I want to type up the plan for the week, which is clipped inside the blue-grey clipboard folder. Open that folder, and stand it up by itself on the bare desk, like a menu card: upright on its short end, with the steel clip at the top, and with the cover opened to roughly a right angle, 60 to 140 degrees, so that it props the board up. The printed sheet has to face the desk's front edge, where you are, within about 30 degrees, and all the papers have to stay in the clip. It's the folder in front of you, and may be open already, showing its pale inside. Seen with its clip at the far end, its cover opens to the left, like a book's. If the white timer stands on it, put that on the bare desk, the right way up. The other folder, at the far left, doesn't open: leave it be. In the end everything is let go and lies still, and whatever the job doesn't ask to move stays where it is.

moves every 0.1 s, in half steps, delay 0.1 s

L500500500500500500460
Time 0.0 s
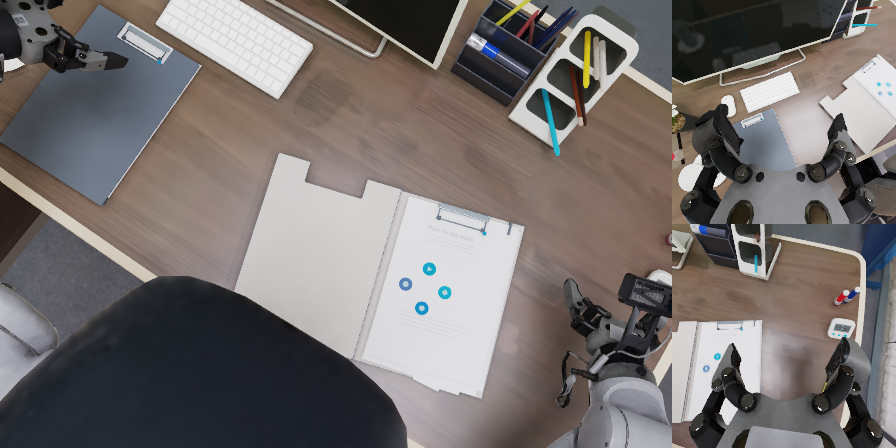C580 R596710262523559577595502469121e528700162 L420671346566558547558500419121e363678254

L500500500500500500460
L500500500500500500460
L500500500500500500460
L500500500500500500460
L500500500500500500474
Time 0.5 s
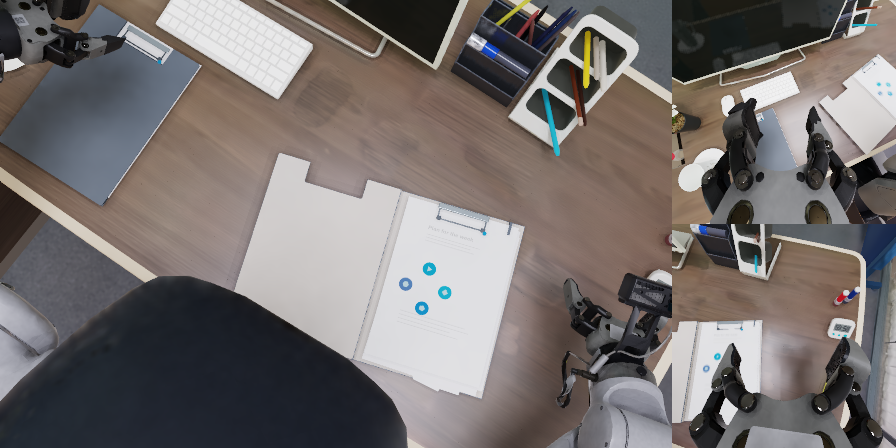C580 R596710262523559577595502469121e528700162 L420671346566558547558500419055e363678254

L500500500500500500490
hold
hold
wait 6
L506504499497502499500e501500502
L520518496492504493500e502500504
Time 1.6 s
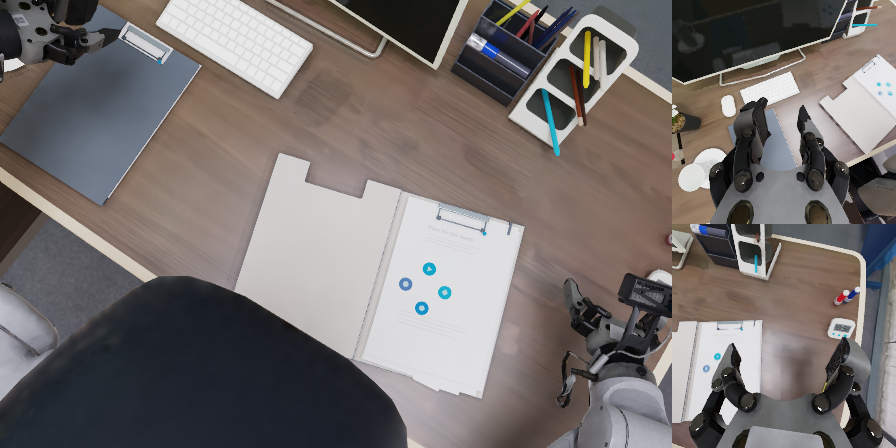C580 R596710262523559577595502469121e528700162 L420671346566558547558500419038e363678254

L539536492482508487500e504502507
L559554486472512483500e504502511
L574568482465514478500e504500516
L583582473460516477500e507502517
L586596462452514479500e508502518
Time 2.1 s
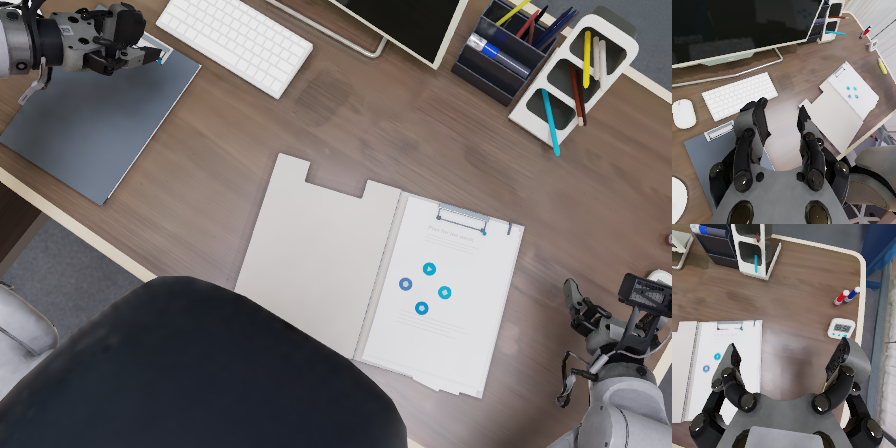C580 R596710262523559577595502469121e528700162 L433683342578556528549474416038e364679257

L587604455446512480500e509502520
L582610446442510482500e509502520
L573618437442506486500e509500520
L561624432441504492500e508500518
L547626428442502498500e509500520
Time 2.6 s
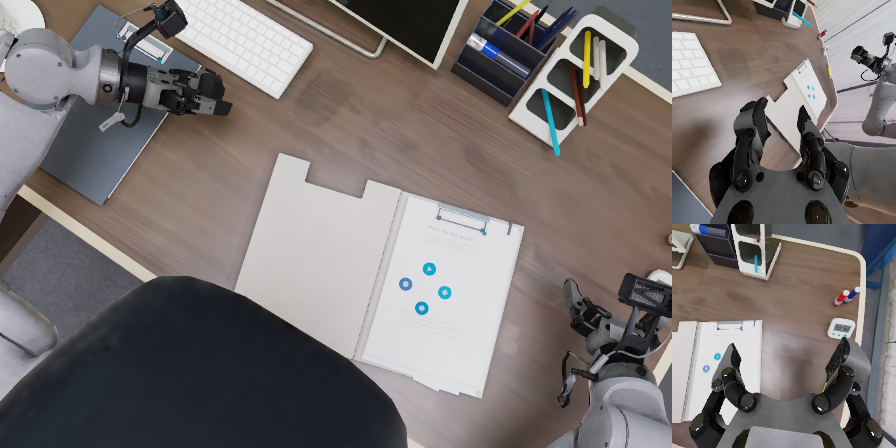C580 R596710262523559577595502469121e528700162 L455713328588546493534427441038e367679262

L533624427446498502500e508500518
L520620428452496508500e506500515
L505612431457496512500e505500513
L497596440463496511500e505498513
L491580450470496512500e503498510
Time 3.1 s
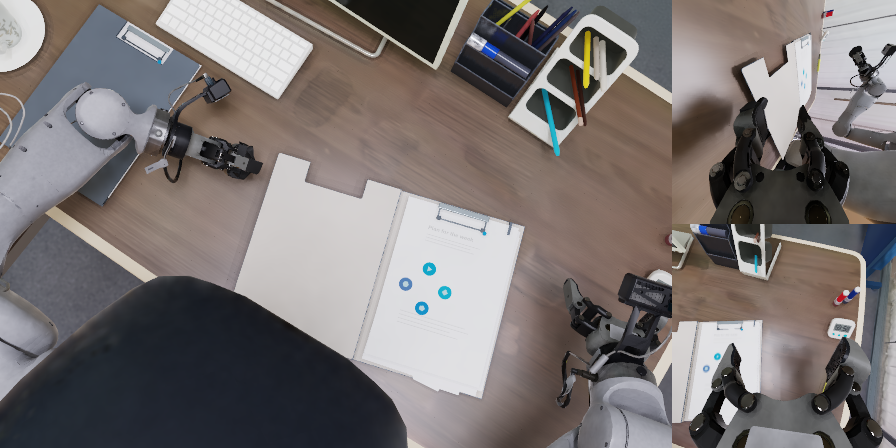C580 R596710262523559577595502469121e528700162 L460738312587544478539412474038e368679265

L489562463479496512500e501498506
L493536479489498506500e500498504
L495514491e501500502
hold
hold
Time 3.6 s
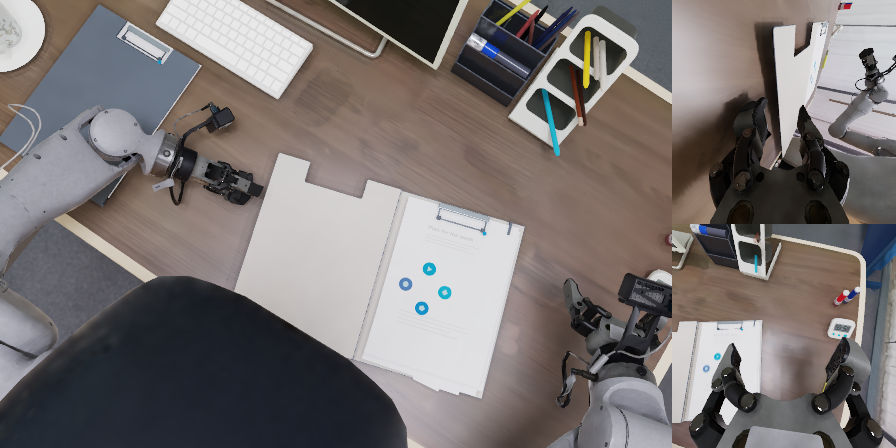C580 R596710262523559577595502469121e528700162 L458749306585546474544411486038e369679266

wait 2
L502504499
L504508498
L504510498
L504510500
L504510500
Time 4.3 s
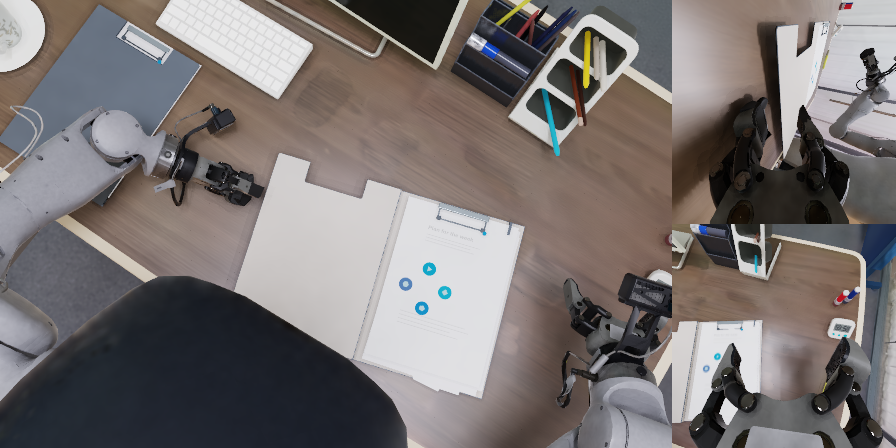C580 R596710262523559577595502469121e528700162 L458750305585546474544411486038e369680266

L504508500
L504508500
L503508501
L501506502
L501506502
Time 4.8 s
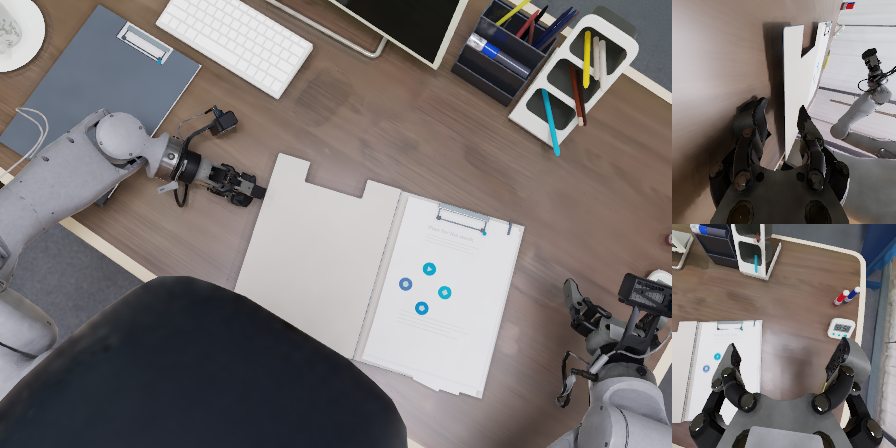C580 R596710262523559577595502469121e528700162 L459752305585546474544411486038e371681267

L502506499
L502506499
L500508500
L500500500
L500500500
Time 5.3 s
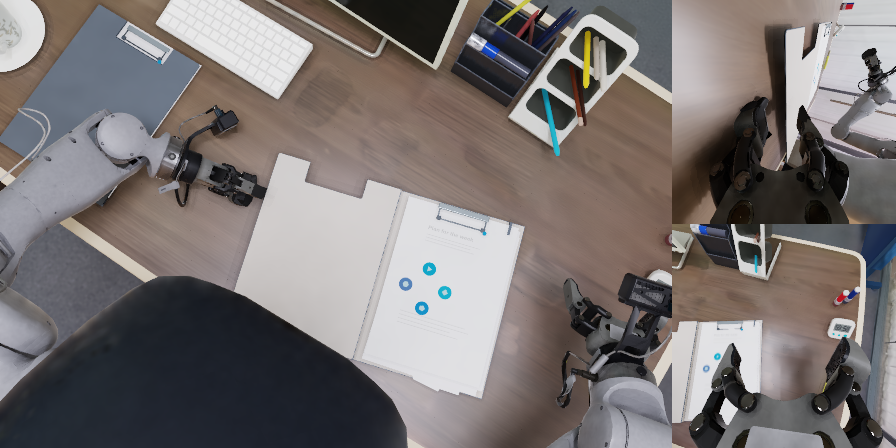C580 R596710262523559577595502469121e528700162 L459753306585546474544411486036e372681267

L500498500
hold
hold
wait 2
L508498498
L517496493
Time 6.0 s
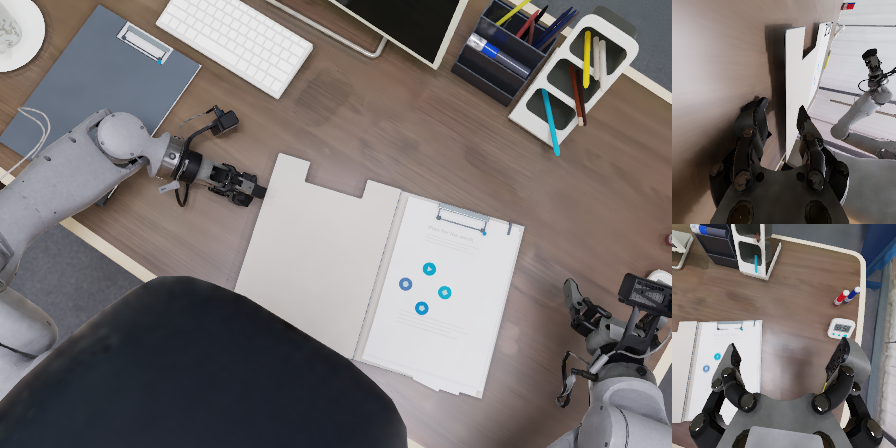C580 R596710262523559577595502469121e528700162 L460753306585546474544411486036e372681267

L524496489
L529498486
L528494489
L526490493
L520484496
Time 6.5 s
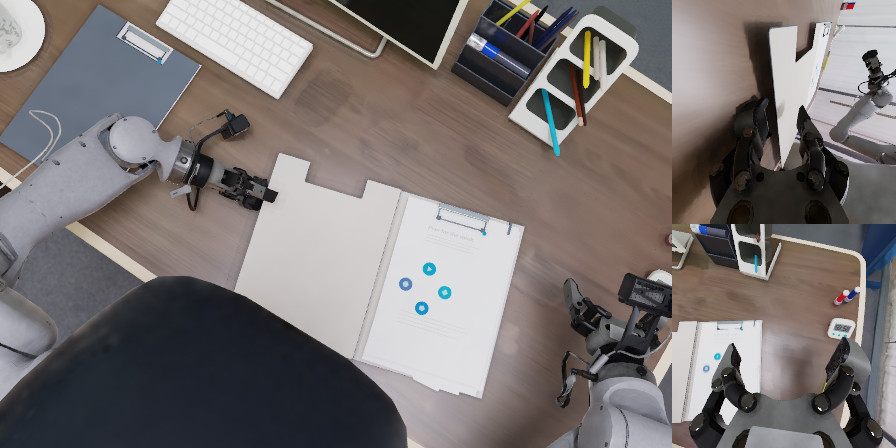C580 R596710262523559577595502469121e528700162 L465752304585547474545412486036e372682266

L518478495
L515468494
L514458497
L516450496503500501500
L519448494
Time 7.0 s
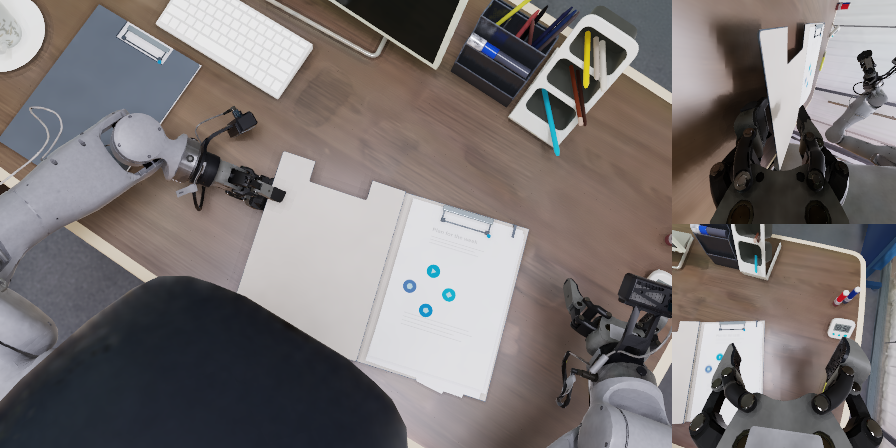C580 R596710262523559577595502469121e528700162 L469745303584547474545412486036e370680266

L525444491
L529442491501500502500
L534444491
L537444489503502501500
L537454489505502509500
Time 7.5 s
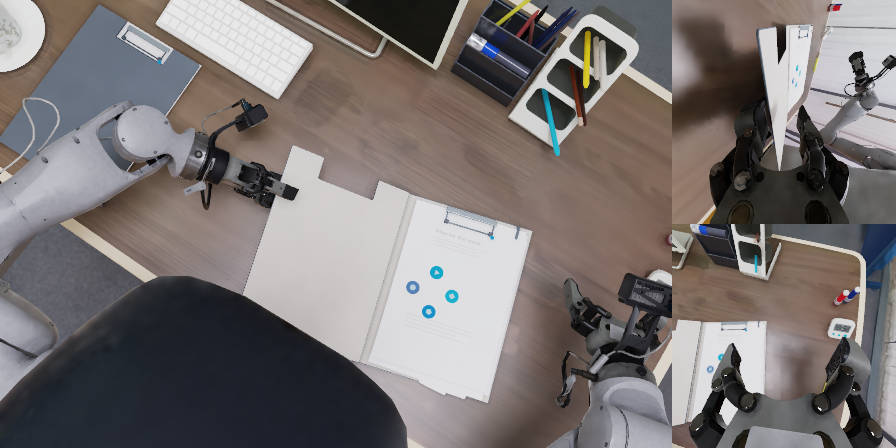C580 R596710262523559577595502469121e528700162 L476732300583549475547413486037e367677266

L536458491507502517500
L523472492505502509500
L510486497
hold
hold
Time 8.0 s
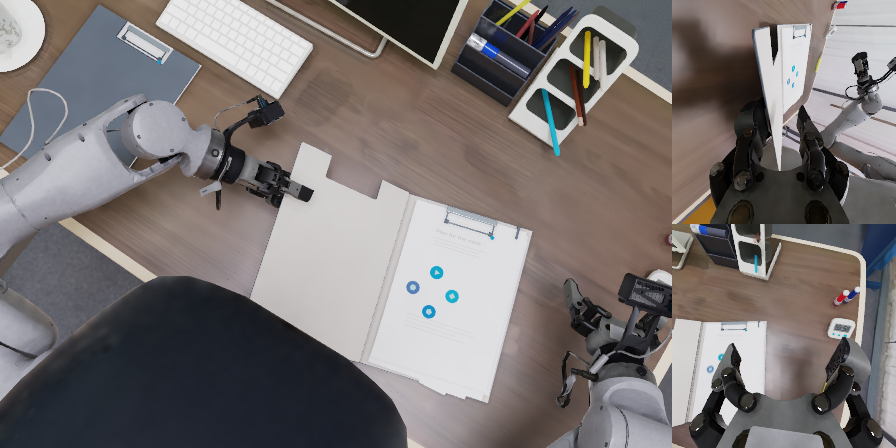C580 R596710262523559577595502469121e528700162 L481725299579556476553417483037e368677269

L510510497501500506486
L519518494504500511486
L519508494503500505469
L511496496500500500476
L503498501500500500489
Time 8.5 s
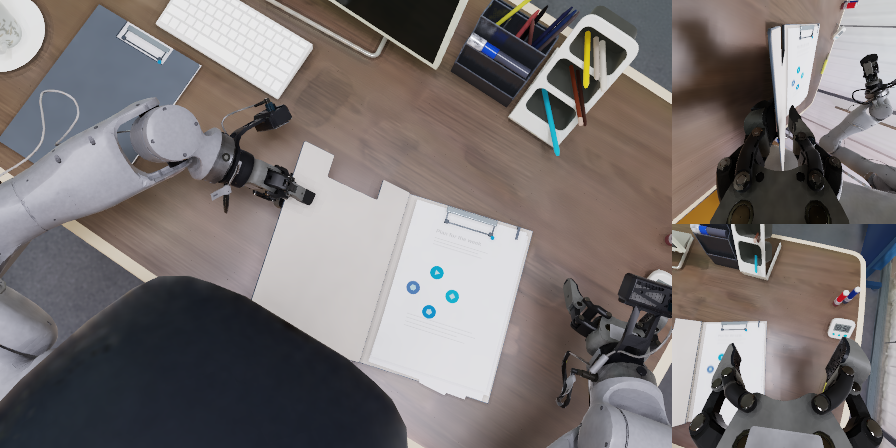C580 R596710262523559577595502469121e528700162 L483727298577560477557420482007e369677270

L503498501
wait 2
L500462496516502496499
L501422493531504494499
L502404499541504496499
L505404504541504496499
